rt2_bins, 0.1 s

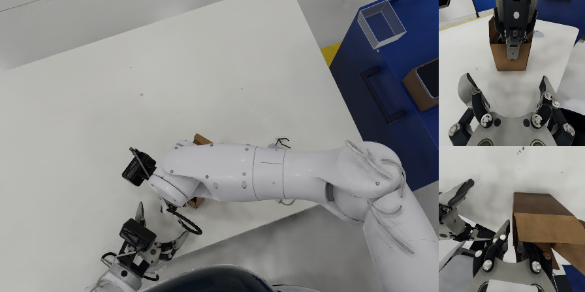R 403 -40 59, 1 5 -100, 54 -84 -4, 12. L 377 6 45, 52 -83 -17, -85 -53 0, 115. Camera 203 -40 1126, 25 -11 -96, -42 -91 0

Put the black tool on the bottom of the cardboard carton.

0 128 128 139 128 128 128 227 128 128 128 128 128 128 1
